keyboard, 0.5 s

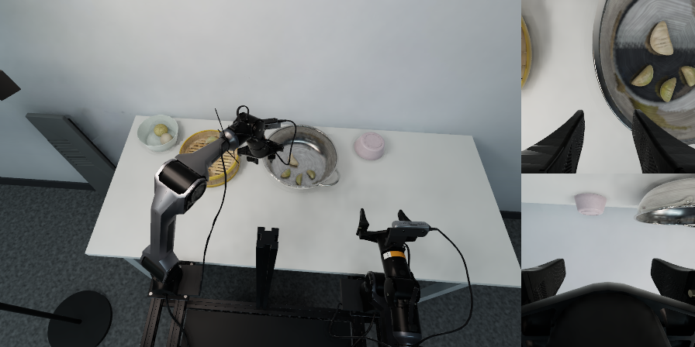R 352 794 346, 6 25 97, -100 4 5, 99. L 22 852 569, 19 97 15, 98 -19 -2, 40. Camera 981, 1 86 52, 100 -1 0

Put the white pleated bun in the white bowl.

L> a135 f1 s1 k2 e11 j8 z8
